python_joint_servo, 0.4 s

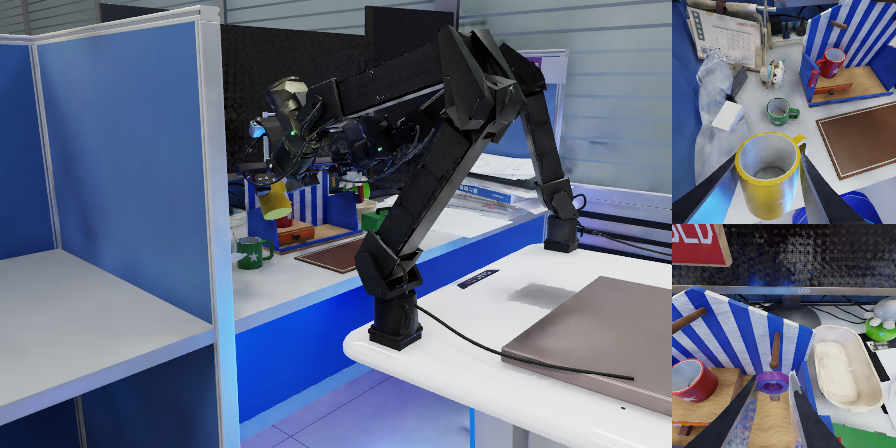R joints 40 106 70 9 41 18, 460 -65 161, 92 -7 -39, -6 -100 3, 27. L joints -2 54 40 -24 10 10, 306 261 175, 74 -21 -64, -28 -96 0, 52. Camera -442 910 365, 65 -71 -25, -74 -68 0
right.servo_j([0.699, 1.845, 1.215, 0.158, 0.709, 0.312])
right.gripper.move(0.027)
left.servo_j([-0.037, 0.951, 0.706, -0.420, 0.180, 0.167])
left.gripper.move(0.052)

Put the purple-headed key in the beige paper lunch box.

right.servo_j([0.591, 1.586, 0.896, 0.353, 0.346, 0.125])
right.gripper.move(0.014)
left.gripper.move(0.039)
